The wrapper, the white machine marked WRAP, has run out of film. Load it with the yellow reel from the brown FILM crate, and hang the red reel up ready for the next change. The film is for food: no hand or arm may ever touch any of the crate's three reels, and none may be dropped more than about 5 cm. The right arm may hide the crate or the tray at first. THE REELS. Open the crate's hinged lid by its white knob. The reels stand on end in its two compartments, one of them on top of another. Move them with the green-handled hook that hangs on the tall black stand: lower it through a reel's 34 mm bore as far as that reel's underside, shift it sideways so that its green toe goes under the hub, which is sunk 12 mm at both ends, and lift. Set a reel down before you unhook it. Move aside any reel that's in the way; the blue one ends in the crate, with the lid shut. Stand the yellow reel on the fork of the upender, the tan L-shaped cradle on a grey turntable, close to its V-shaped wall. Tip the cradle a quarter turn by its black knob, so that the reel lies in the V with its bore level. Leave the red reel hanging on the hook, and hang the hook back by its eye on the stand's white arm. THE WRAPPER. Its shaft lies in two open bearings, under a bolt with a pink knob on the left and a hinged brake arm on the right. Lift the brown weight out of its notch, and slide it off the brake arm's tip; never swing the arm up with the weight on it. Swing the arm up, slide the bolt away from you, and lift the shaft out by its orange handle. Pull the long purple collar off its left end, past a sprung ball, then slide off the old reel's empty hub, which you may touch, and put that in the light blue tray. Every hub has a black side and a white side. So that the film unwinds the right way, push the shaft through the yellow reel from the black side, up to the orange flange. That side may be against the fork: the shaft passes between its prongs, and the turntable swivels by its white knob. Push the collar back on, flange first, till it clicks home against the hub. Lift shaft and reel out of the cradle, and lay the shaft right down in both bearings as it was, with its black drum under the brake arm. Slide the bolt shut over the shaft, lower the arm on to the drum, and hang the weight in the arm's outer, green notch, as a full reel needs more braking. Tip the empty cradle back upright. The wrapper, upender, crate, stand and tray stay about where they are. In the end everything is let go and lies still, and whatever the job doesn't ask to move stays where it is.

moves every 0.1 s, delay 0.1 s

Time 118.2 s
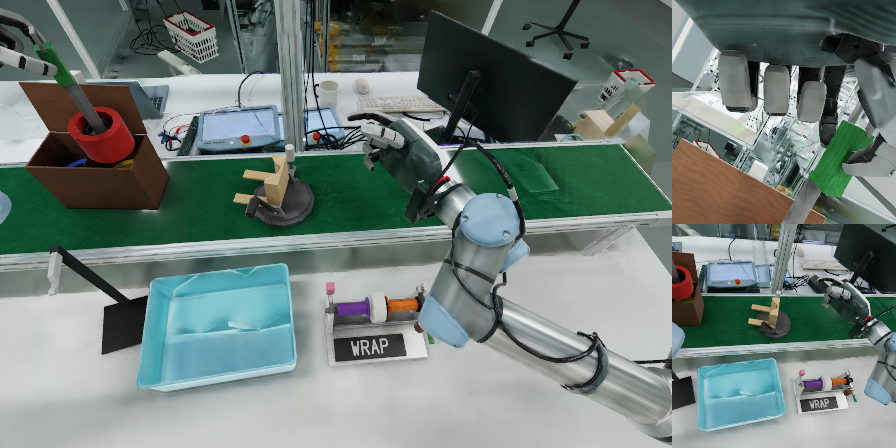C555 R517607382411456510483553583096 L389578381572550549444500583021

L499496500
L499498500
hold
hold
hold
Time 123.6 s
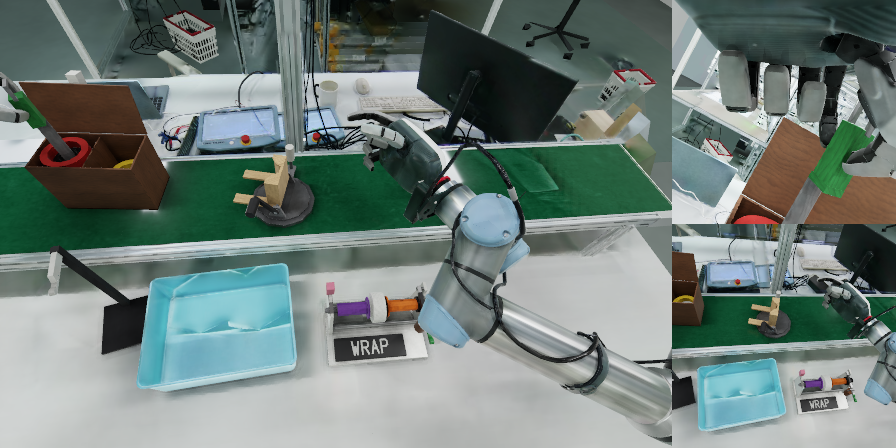C555 R517607382411456510483553583096 L365598378572550549444500583021

L501444499
L501437499
L507450499
L513465499
L519479499
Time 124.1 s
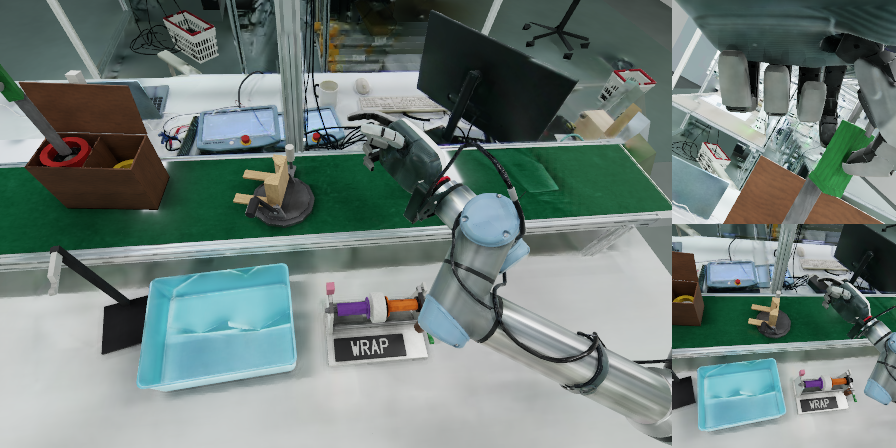C555 R517607382411456510483553583096 L365583378572550549444500583021

L522489499
L524495499
L526498499
L526499500
L521500500
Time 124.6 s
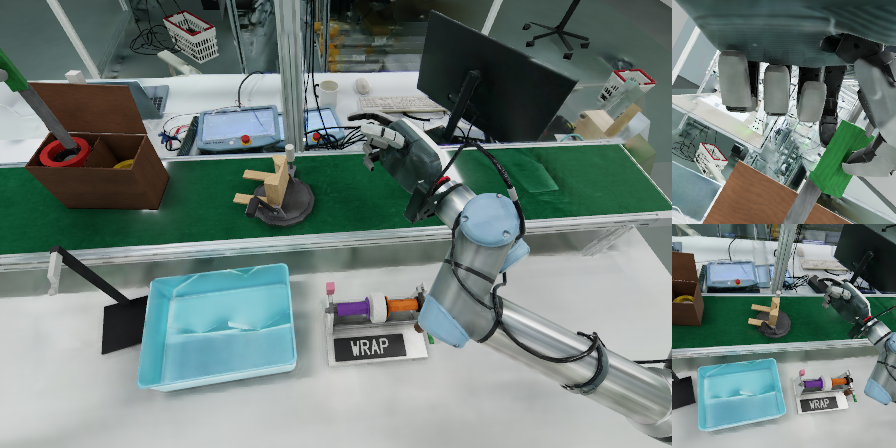C555 R517607382411456510483553583096 L371579378572550549444500583021

L521500500
L522500500
L523500500
L525500499
L526500499
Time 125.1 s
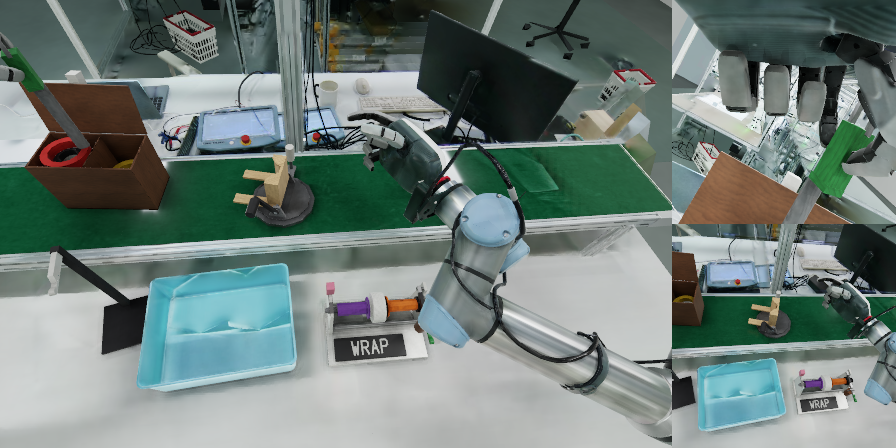C555 R517607382411456510483553583096 L377579378572550549444500583021

L526500499
L526500500
L521500500
L521502500
L521504500
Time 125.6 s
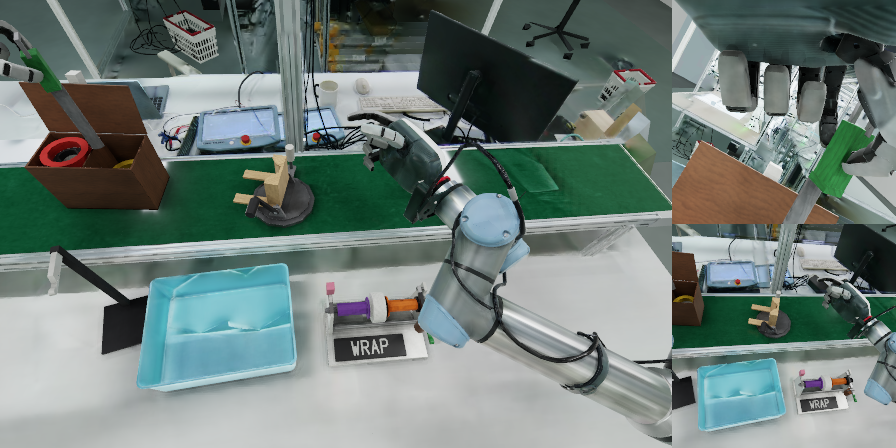C555 R517607382411456510483553583096 L384579378572550549444500583021

L517505499
L515510499
L512514499
L509513499
L506516499
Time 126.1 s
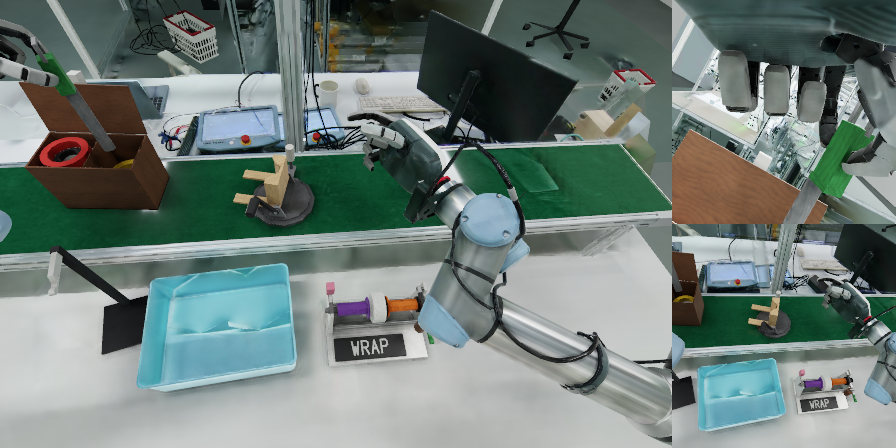C555 R517607382411456510483553583096 L389581378572550549444500583021

L504517499
L502518499
L501518499
L501517500
L501516500
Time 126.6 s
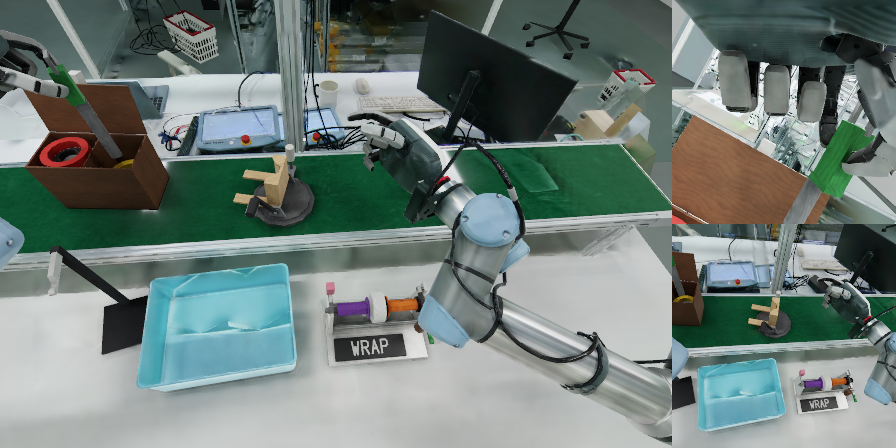C555 R517607382411456510483553583096 L390586378572550549444500583021

L501513500
L501513500
L501512499
L500512499
L500511499
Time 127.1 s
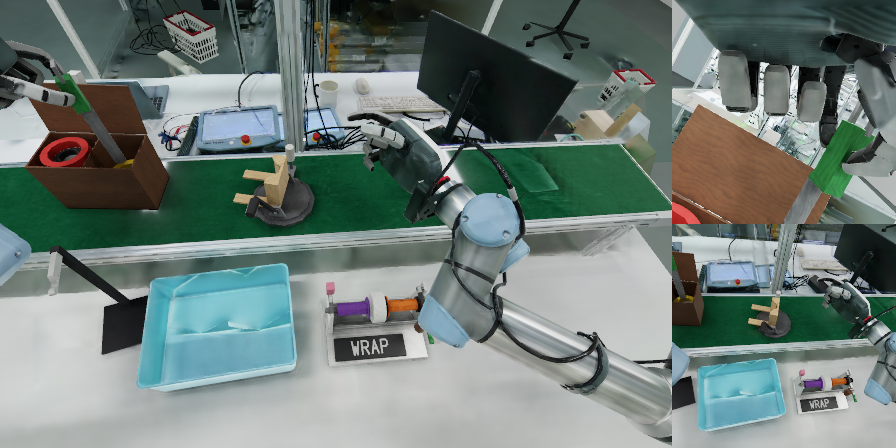C555 R517607382411456510483553583096 L390590378572550549444500583021

L500510500
L501509500
L501508500
L501508500
L500507500
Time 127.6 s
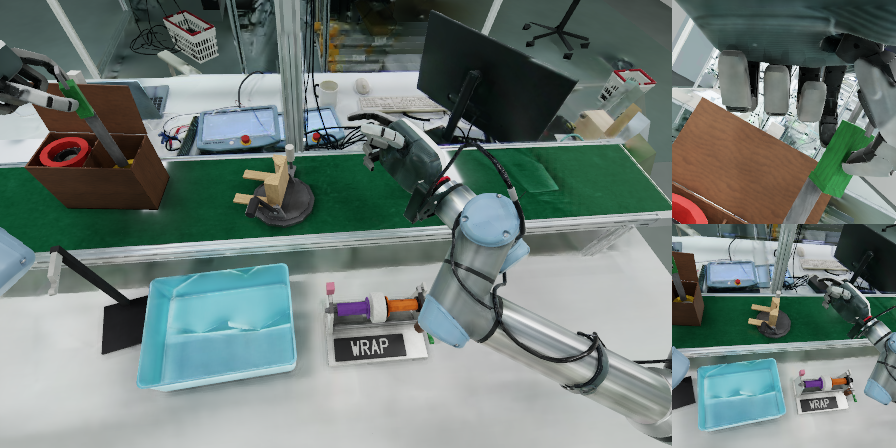C555 R517607382411456510483553583096 L390592378572550549444500583021

L500507500
L500507500
L500506500
L500506499
L501506499
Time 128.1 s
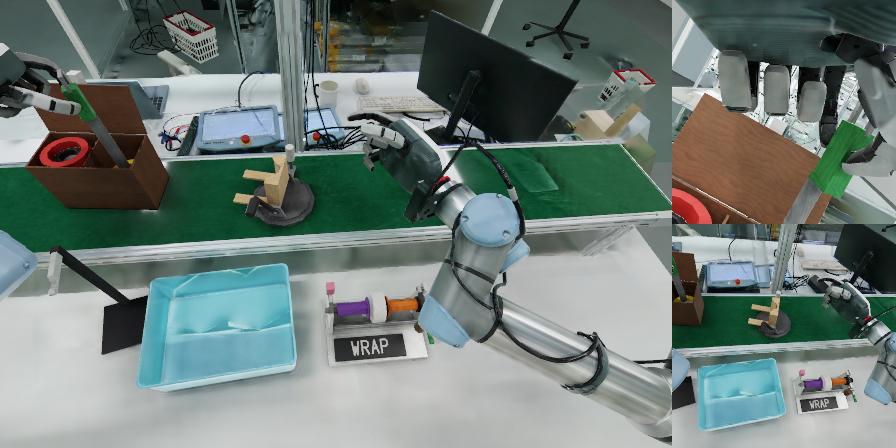C555 R517607382411456510483553583096 L390594378572550549444500583021

L501506499
L501506500
L501506500
L500505500
L500506500
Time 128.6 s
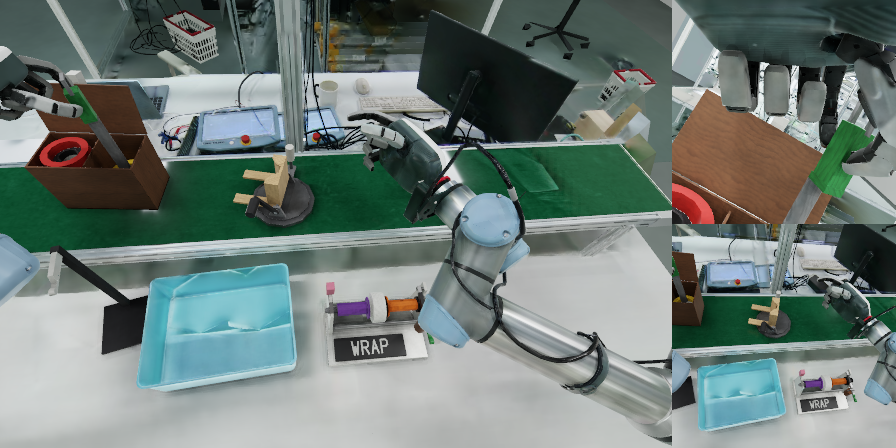C555 R517607382411456510483553583096 L390595378572550549444500583021

L500505500
L500504500
L500503499
L501502499
hold
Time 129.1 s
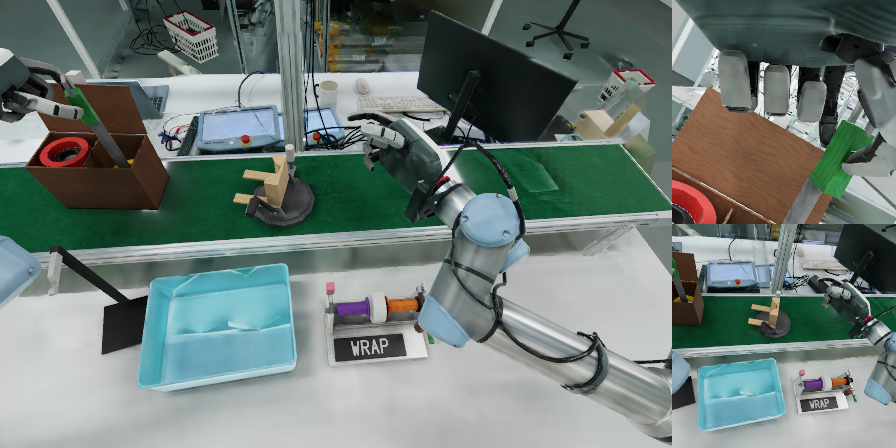C555 R517607382411456510483553583096 L390596378572550549444500583021

hold
hold
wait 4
L499504500501497500490
L499507500501496501490
L499513500501496501490
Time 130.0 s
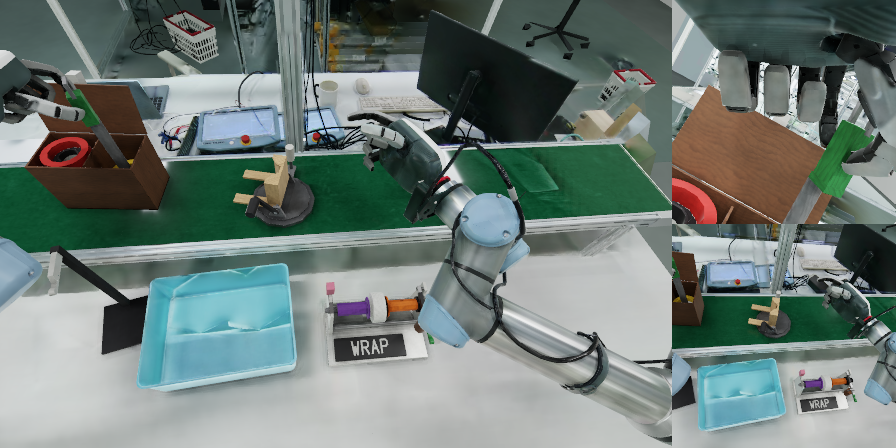C555 R517607382411456510483553583096 L390596378571550549443500582021

L499518500501497501490
L499521500
L500523501
L500524501
L500521501
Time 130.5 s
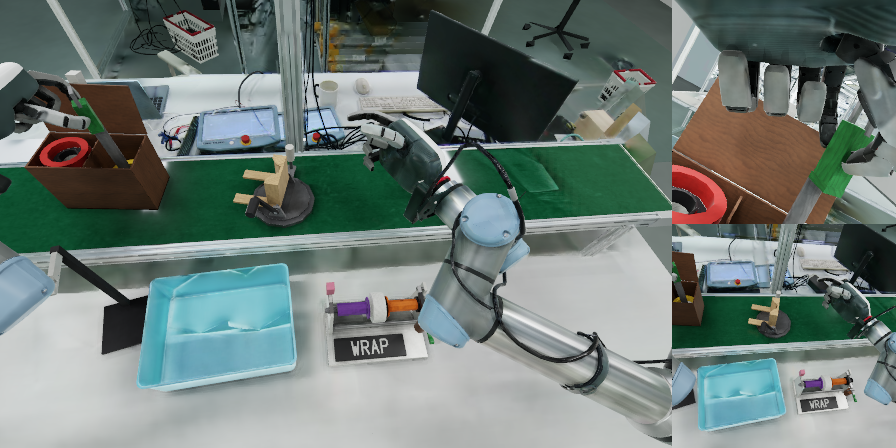C555 R517607382411456510483553583096 L390601378570550552441498581021

L500521501
L500522501
L499523501
L499525500
L499525500
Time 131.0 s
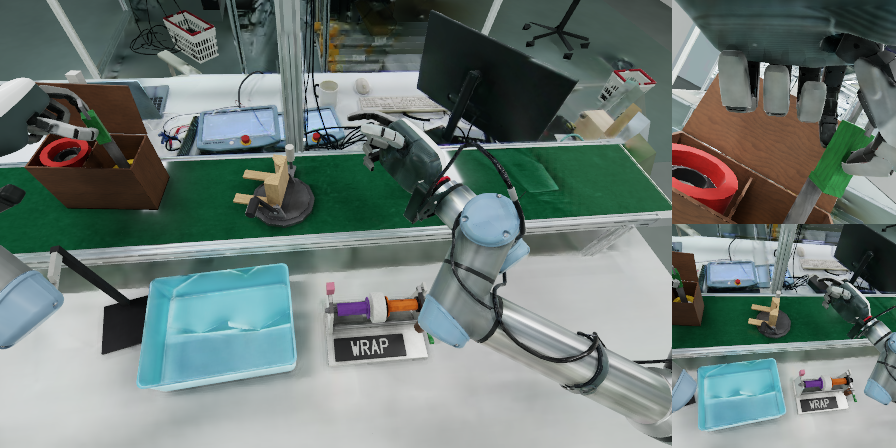C555 R517607382411456510483553583096 L390608378570550552441498581021

L499521500
L500518500
L500515501
L500511501
L500509501
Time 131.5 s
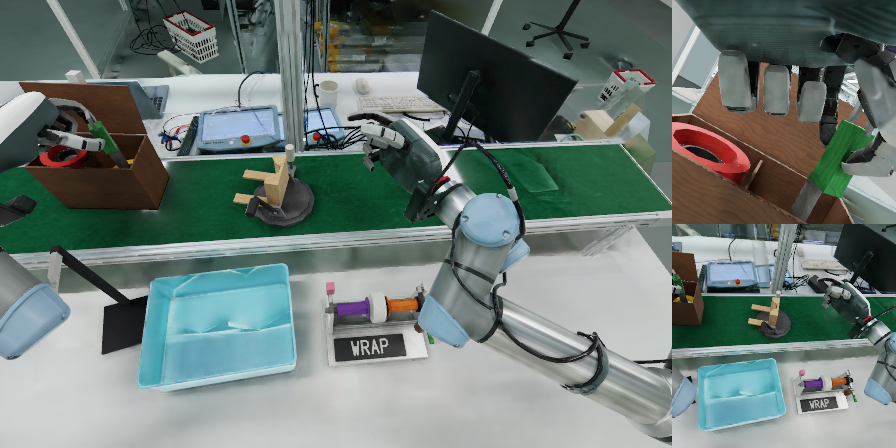C555 R517607382411456510483553583096 L390613378570550552441498581021

L500506501
L499504501
L497503504
L495502508
L493502510
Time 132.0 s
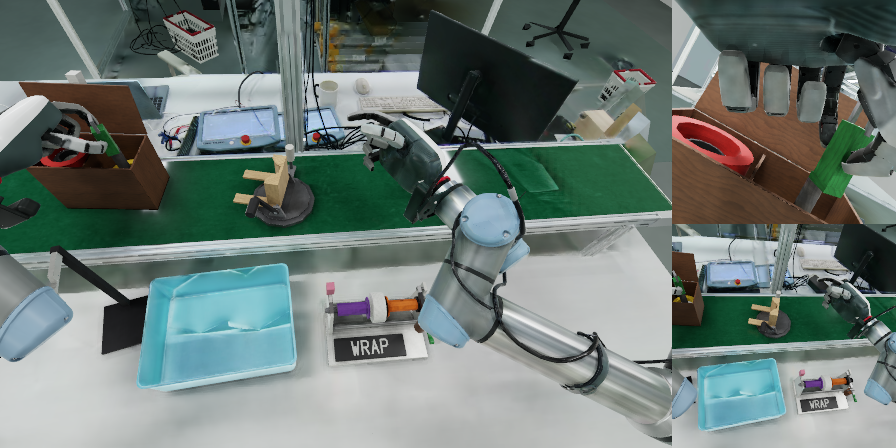C555 R517607382411456510483553583096 L390615378570550552441498581021

L492500513
L494499510
L496497508
L497494505
L498492503
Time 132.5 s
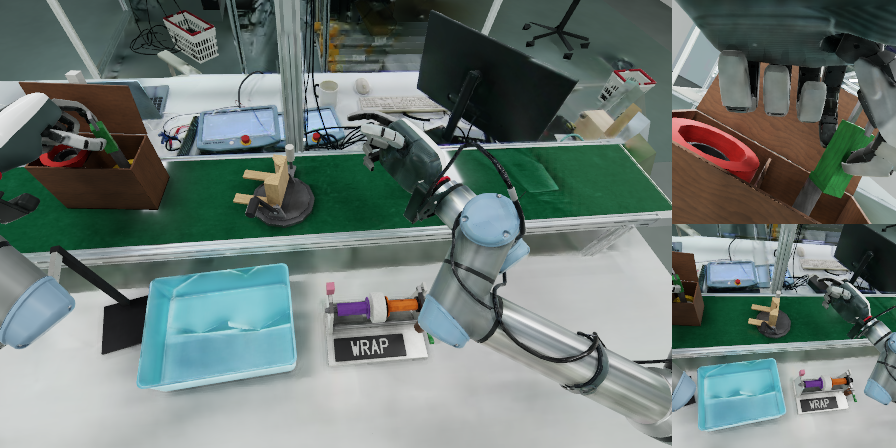C555 R517607382411456510483553583096 L388616381569550552441498581021

L499486502
L499481501
L500464500
L500447500
L500434500
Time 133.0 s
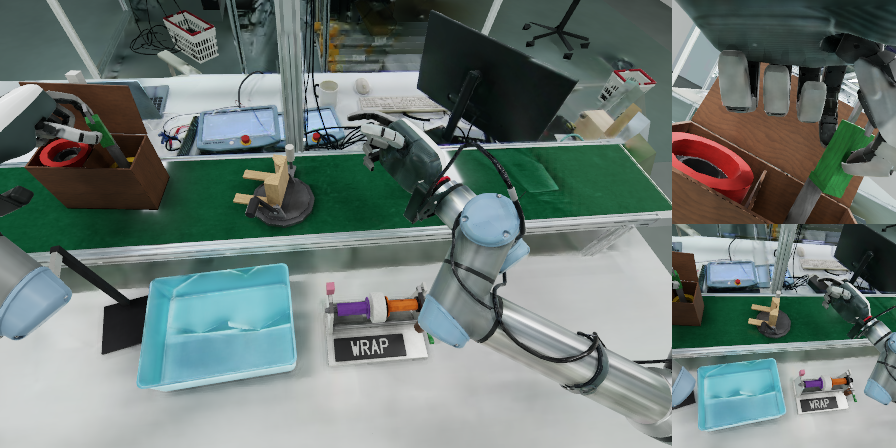C555 R517607382411456510483553583096 L388611381569550552441498581021

L500425500
L500421500
L500419499
L500427499
L500436499
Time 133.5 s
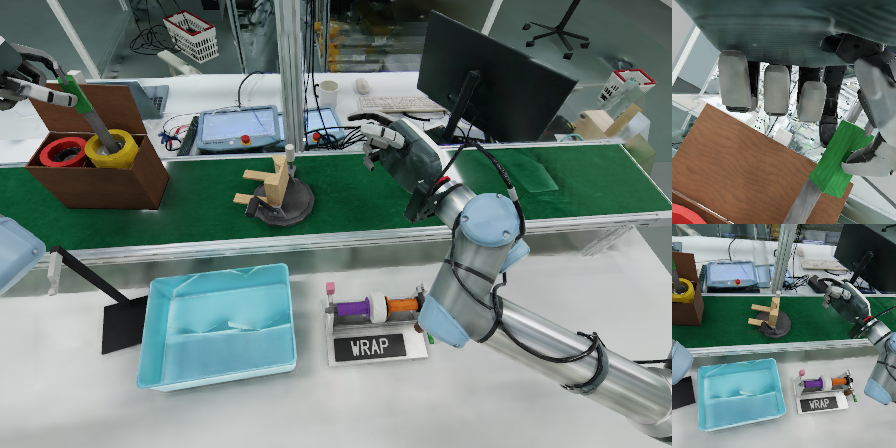C555 R517607382411456510483553583096 L388590381569550552441498581021

L508447497500504499490
L517455494500509499490
L524461492500513500490
L529464491500516500490
L524473493500513500490
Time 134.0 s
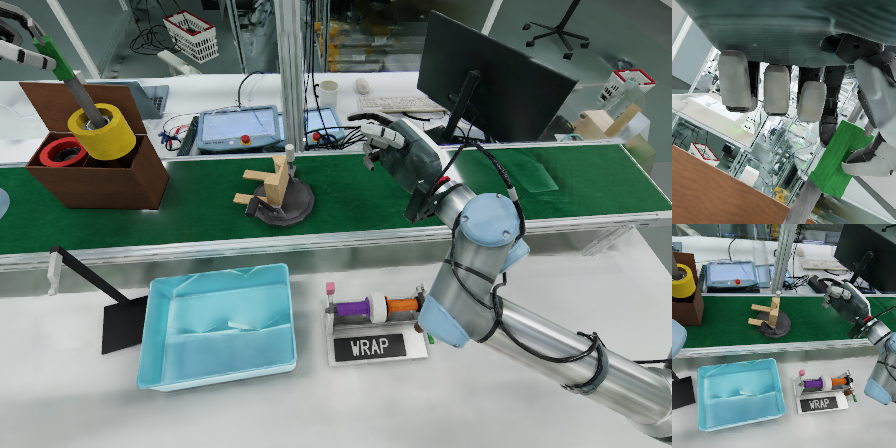C555 R517607382411456510483553583096 L391574380573550548446499584021

L517481495500509500490
L509489497500505500490
L505493499
L502496500
L501497500
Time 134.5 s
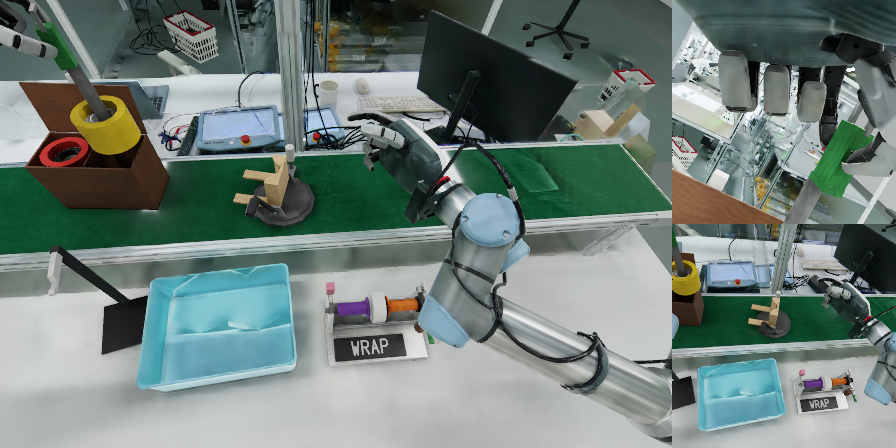C555 R517607382411456510483553583096 L396569379576550541454499589021

L500498500
hold
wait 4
L516509504500503500490
L558530512500512501490
L613558516500524502490
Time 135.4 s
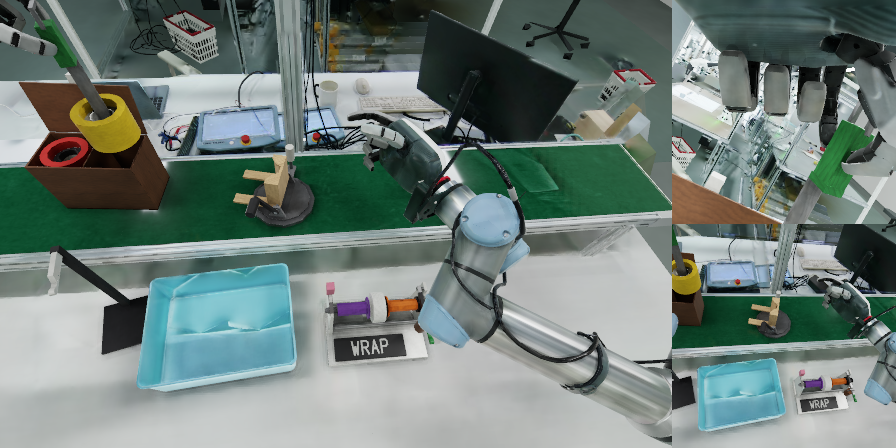C555 R517607382411456510483553583096 L397569379577550540455499589021

L605554514500523502490
L640570507500529501490
L608554502500522501490
L623561493500525499490
L592545492500518499490
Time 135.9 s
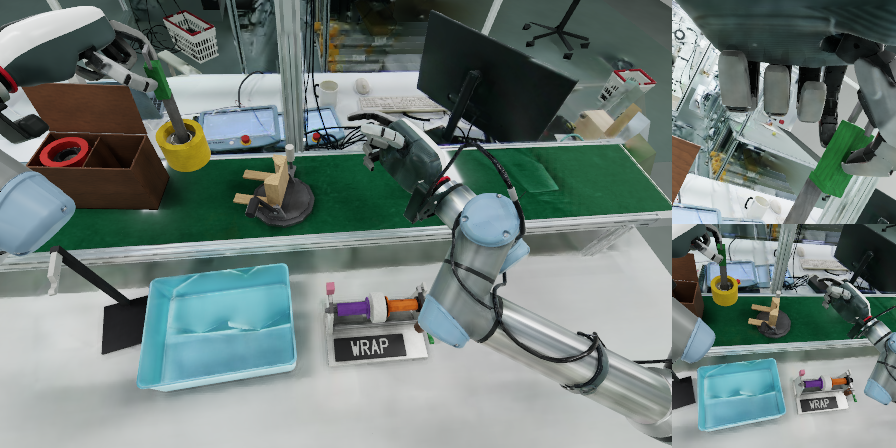C555 R517607382411456510483553583096 L430585383584551520477498597021

L583540489500517499490
L557527491500511499490
L537517493500507499490
L521510496500504500490
L511506498
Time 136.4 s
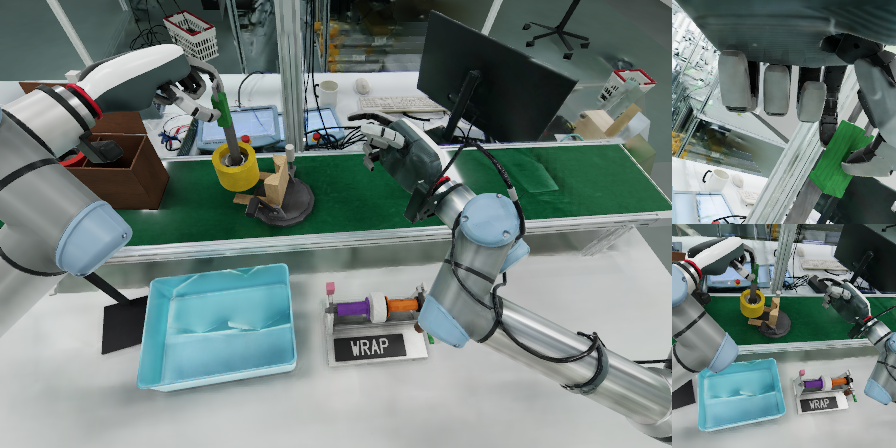C555 R517607382411456510483553583096 L452596381586550507492498600021

L506503499
L503502499
L502501499
hold
hold
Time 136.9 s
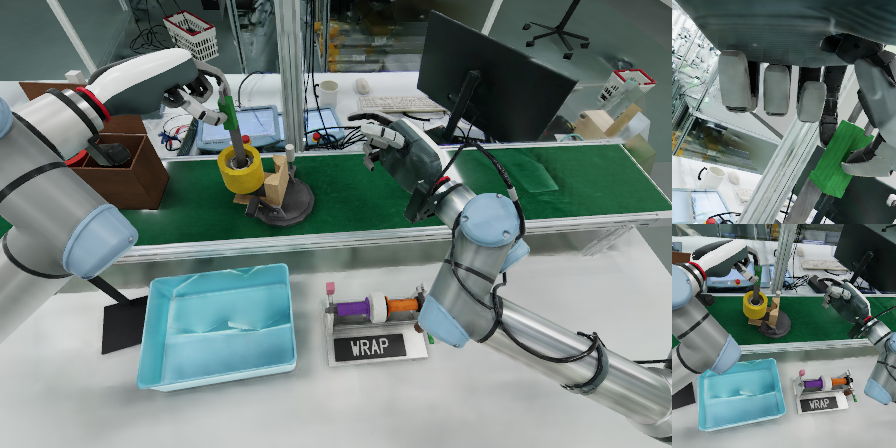C555 R517607382411456510483553583096 L454597380586550506494498600021

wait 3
L503505500
L507509500500499499490
L510513499
L511515500
L511517499
L513514499
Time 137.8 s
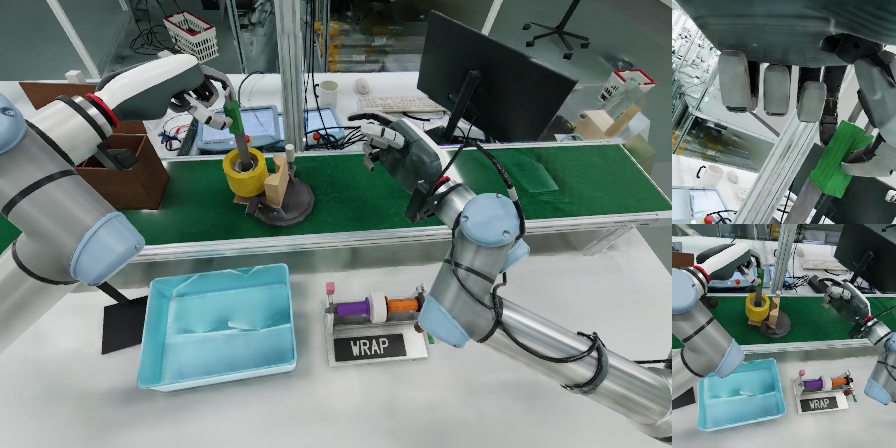C555 R517607382411456510483553583096 L456599380587550507493498600021

L514511499
L511511499
L508511500
L505511500
L503511500
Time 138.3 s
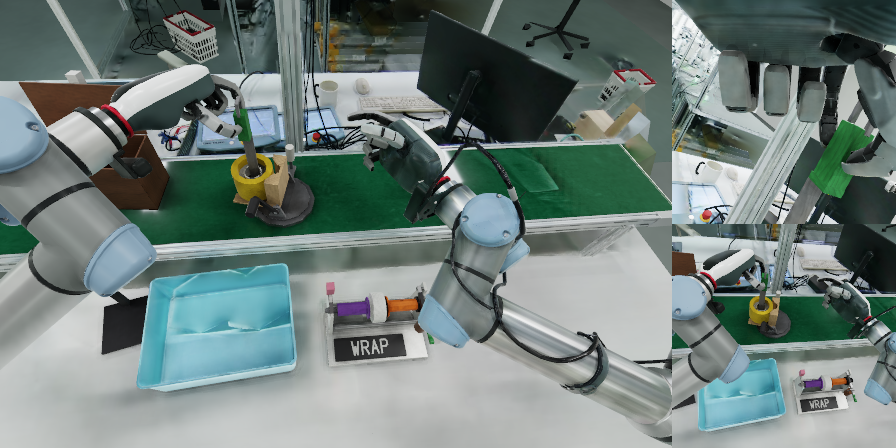C555 R517607382411456510483553583096 L460603379587550507493498600021

L501509494
L500507488
L499504483
L499494485
L499487489
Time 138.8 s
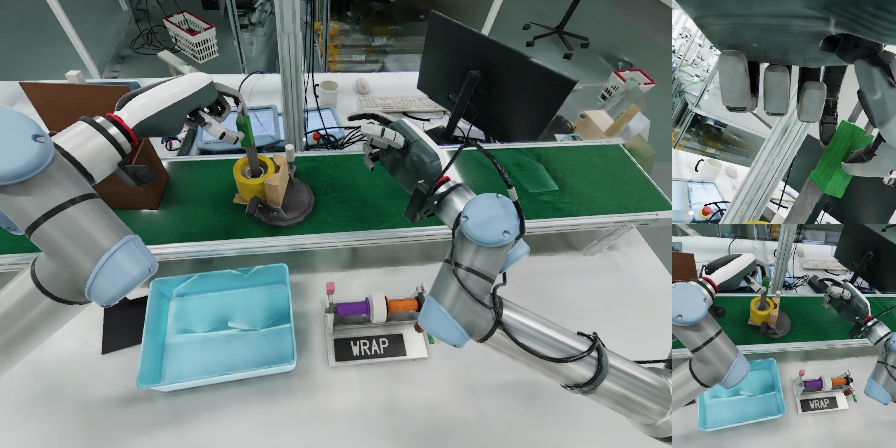C555 R517607382411456510483553583096 L461605377587549507493498600021

L499472494
L499460497
L499449499
L499444500
L499445500
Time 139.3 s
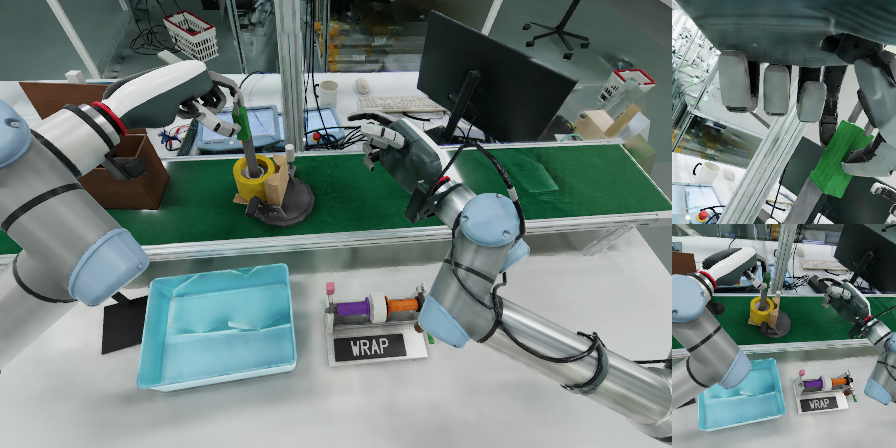C555 R517607382411456510483553583096 L461597375587550507493498600021

L499448500
L491452500500505500490
L483455501500510500490
L484466501500510500490
L487477501500508500490
